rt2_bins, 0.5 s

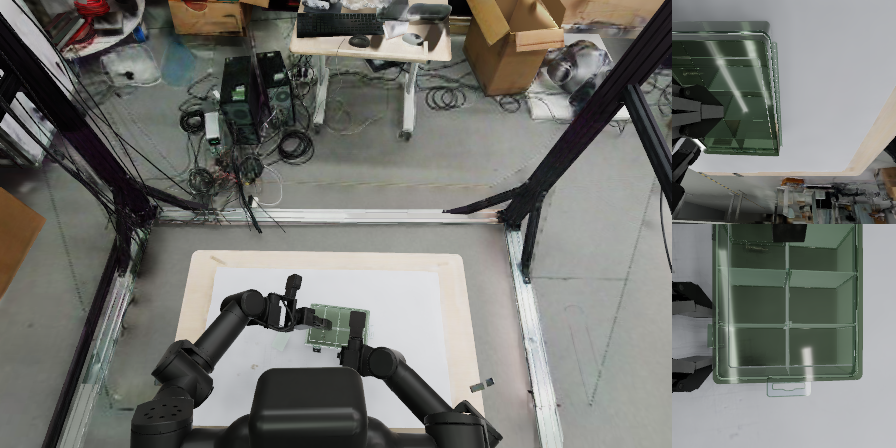R 262 -92 24, 15 -2 -99, -11 -99 1, 40. L 354 -8 57, -4 -77 -64, -4 -63 77, 0. Camera 45 -39 1329, 47 1 -88, 2 -100 0

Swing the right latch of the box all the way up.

0 137 127 123 122 71 129 153 128 128 128 128 128 128 255
